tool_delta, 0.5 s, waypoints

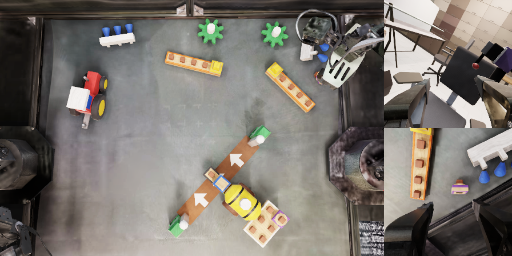R 337 765 240, -2 100 0, 56 1 83, 52. L -274 656 -329, 51 -15 -85, -78 -51 -37, 64. Camera 861, 0 99 12, 100 1 0

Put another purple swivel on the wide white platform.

R487514539500500506502 L500500500500500500501
